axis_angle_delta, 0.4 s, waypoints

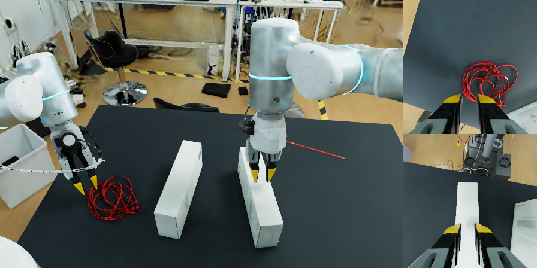R 715 -62 145, -35 -8 -93, -22 97 0, 25. L 677 434 60, -36 -30 -88, 64 -77 0, 26. Camera 164 22 792, 73 11 -67, 14 -99 0

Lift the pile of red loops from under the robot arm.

right position: 0.0 0.0 0.0; gripper: 2.5
left position: -1.7 -1.4 -3.5; rotation: 0.09 0.74 0.67 0.6; gripper: 2.5
